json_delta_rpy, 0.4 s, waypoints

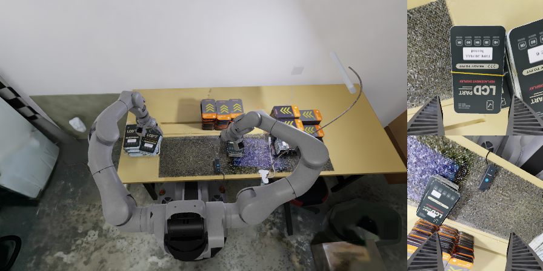R 490 -204 259, 33 16 -93, -43 91 0, 119. L 609 236 172, 14 -4 -99, 26 97 0, 119. Camera -170 -43 1379, 53 -3 -85, -5 -100 1

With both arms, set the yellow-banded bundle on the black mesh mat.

{"right": {"position": {"x": -0.1, "y": -0.1, "z": -0.1}, "rotation": {"roll": 0.0, "pitch": -0.1, "yaw": 0.0}, "grip": 1.00}, "left": {"position": {"x": 4.0, "y": -0.6, "z": -46.5}, "rotation": {"roll": 0.0, "pitch": -0.3, "yaw": 0.0}, "grip": 1.00}}
